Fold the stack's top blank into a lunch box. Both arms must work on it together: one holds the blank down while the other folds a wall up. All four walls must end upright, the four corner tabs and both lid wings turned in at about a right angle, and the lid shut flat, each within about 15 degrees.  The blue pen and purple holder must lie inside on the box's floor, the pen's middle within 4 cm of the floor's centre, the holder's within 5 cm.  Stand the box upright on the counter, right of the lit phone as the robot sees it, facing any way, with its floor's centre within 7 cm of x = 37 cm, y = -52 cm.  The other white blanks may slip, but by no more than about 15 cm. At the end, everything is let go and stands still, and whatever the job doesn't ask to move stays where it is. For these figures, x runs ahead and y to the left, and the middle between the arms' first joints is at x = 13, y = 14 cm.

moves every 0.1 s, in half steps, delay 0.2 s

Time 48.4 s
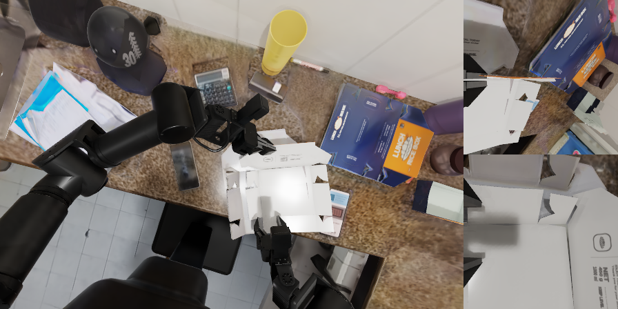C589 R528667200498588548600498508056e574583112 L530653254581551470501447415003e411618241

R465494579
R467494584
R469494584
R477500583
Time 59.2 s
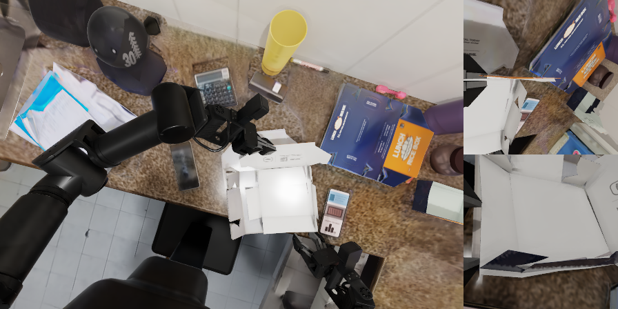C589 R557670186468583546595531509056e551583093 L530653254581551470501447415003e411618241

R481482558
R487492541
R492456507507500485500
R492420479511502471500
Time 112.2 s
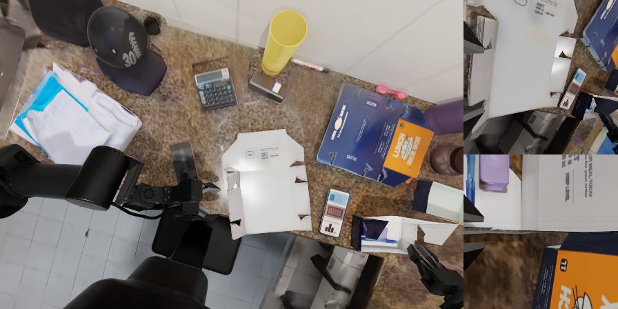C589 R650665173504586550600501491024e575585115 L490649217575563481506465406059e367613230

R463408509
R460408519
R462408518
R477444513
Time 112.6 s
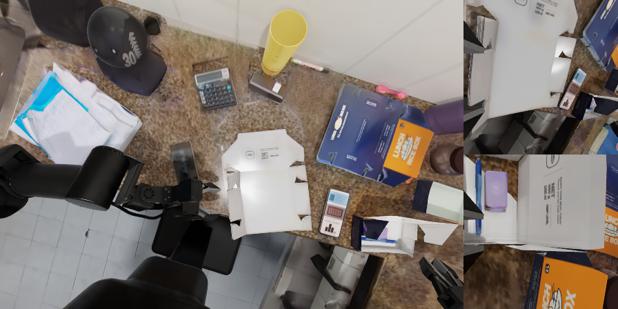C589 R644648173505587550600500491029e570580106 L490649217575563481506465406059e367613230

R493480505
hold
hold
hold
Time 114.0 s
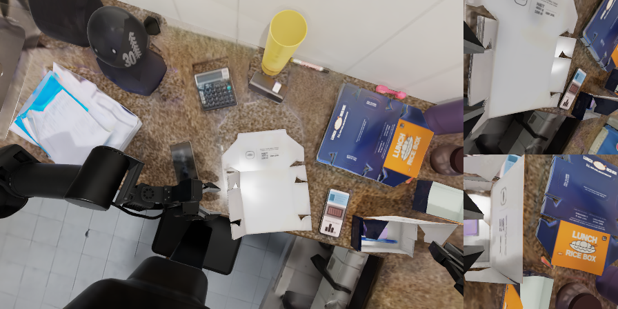C589 R634631193503591541600501490029e577573113 L490649217575563481506465406059e367613230

R480464573491498499500
R487476547
R494498549
R498520558497500499500
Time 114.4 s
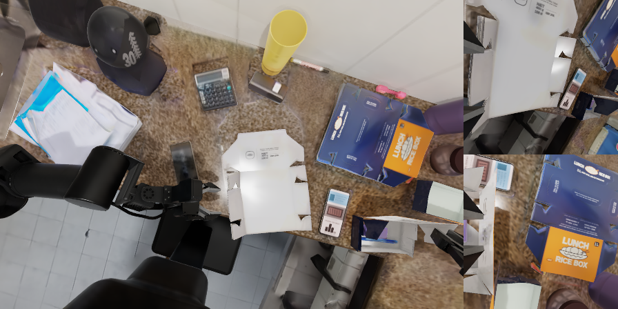C589 R630626203503593536600501490029e583570122 L490649217575563481506465406059e367613230

R496520565
R498536529
R500556494
R498542458
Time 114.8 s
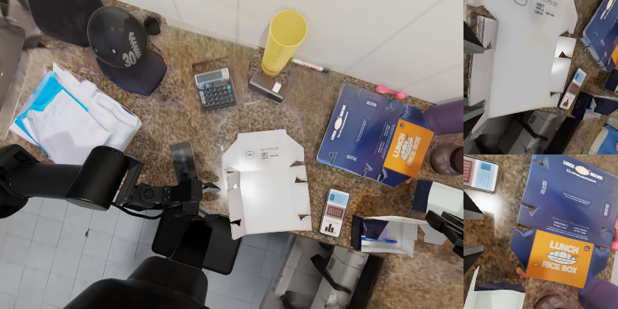C589 R629630213503594535600500491029e586569129 L490649217576563481506465406059e367613230

R495514440
R494496438
R494496438
R495504440
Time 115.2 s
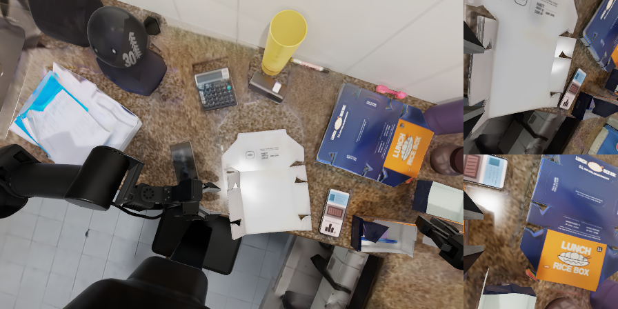C589 R629636205503594534600500491029e583572123 L490649217576563481506465406059e367613230

R495514444
R493518445
R493518445
R496524448
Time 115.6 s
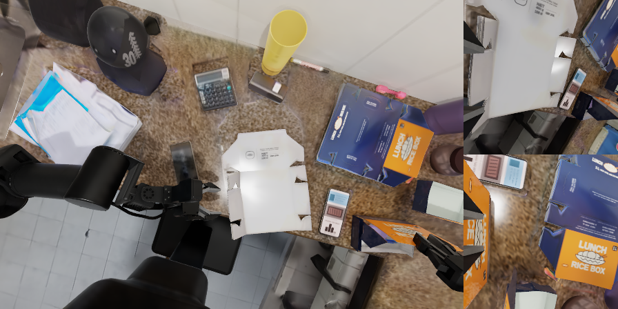C589 R628637194503594535600500490029e578574114 L490649217576563481506465406059e367613230

R495530453
R494534455
R492536456
R493550458
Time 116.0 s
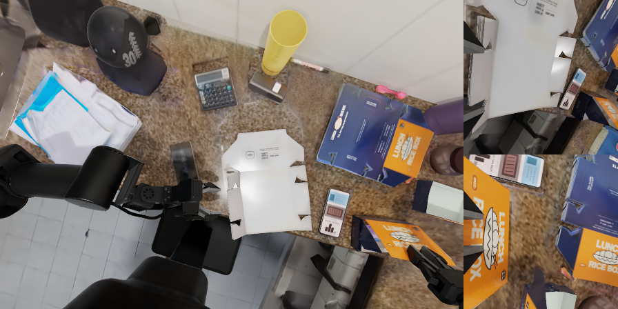C589 R627641185504594535600499490029e573575107 L490649217576563481506465406059e367613230

R494562460
R496562461
R498564471
R499570479
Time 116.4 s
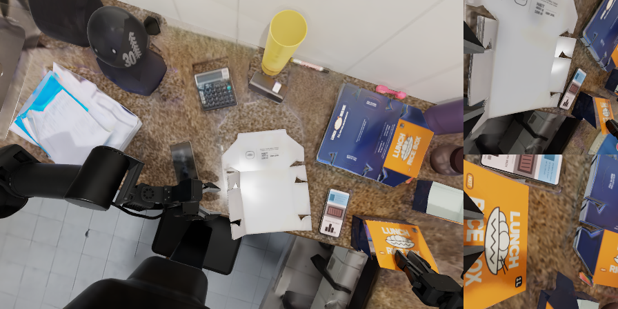C589 R626651176504594535600500491029e568577103 L490649217576563481506465406059e367613230

R498550488
R498526494
R502514499
R502516499
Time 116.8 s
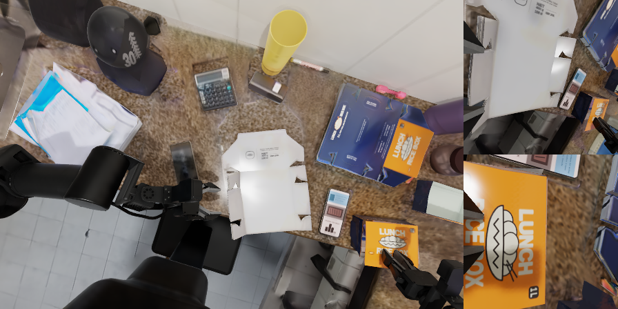C589 R625662173503594534600500491029e566579102 L490649217576563481506465406059e367613230

R502518499
R502490495498500501515
R502464493498500501515
R509432488499498498531
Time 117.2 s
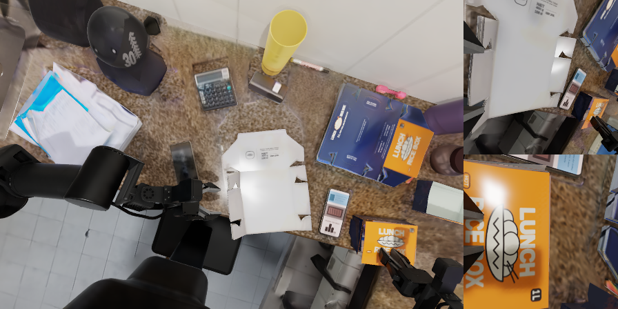C589 R625665172503594534600501490031e566580102 L490649217576563481506465406059e367613230

R511418483501498497523
R515410477501500497535
R513410478499500498524
R510446488499500498515
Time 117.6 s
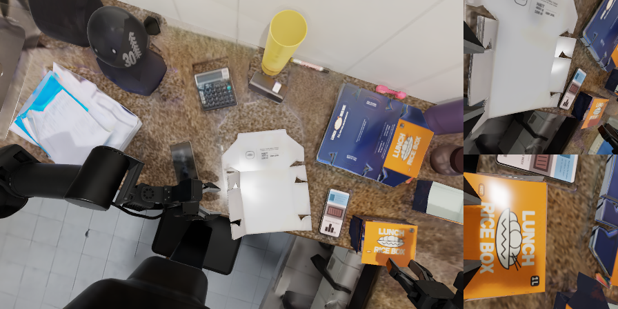C589 R626652170502594534600501491064e565576100 L490649217576563481506465406059e367613230

R505482496e497502497
hold
hold
hold
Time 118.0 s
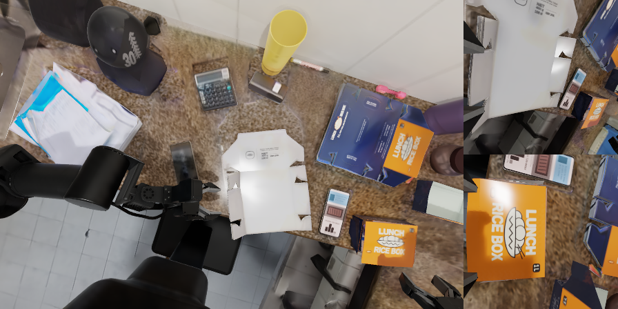C589 R628643167503594534600500491083e564573098 L490649217576563481506465406059e367613230

hold
hold
hold
hold
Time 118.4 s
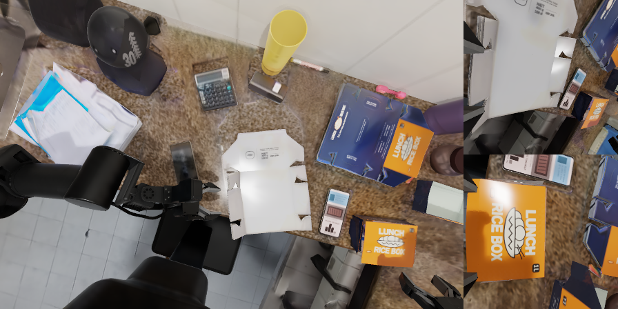C589 R628643167503594534600500491083e564573098 L490649217576563481506465406059e367613230

hold
hold
hold
hold
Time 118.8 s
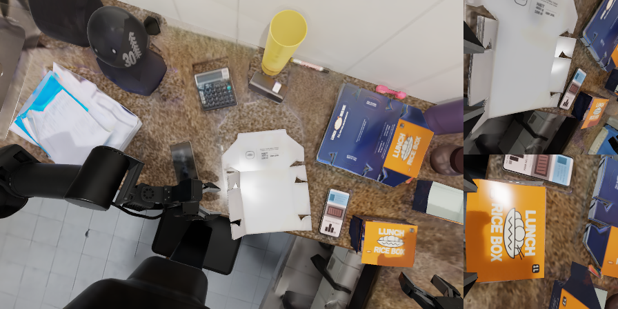C589 R628643167503594534600500491083e564573098 L490649217576563481506465406059e367613230

hold
hold
hold
hold
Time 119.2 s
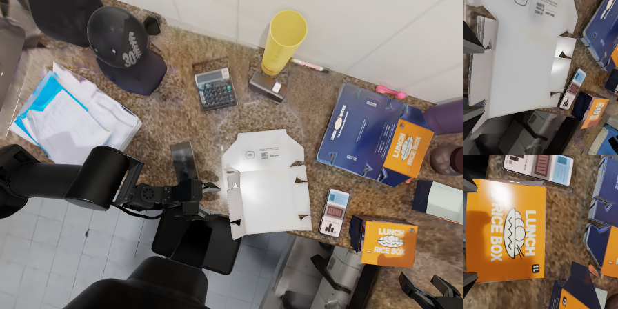C589 R628643167503594534600500491083e564573098 L490649217576563481506465406059e367613230

done
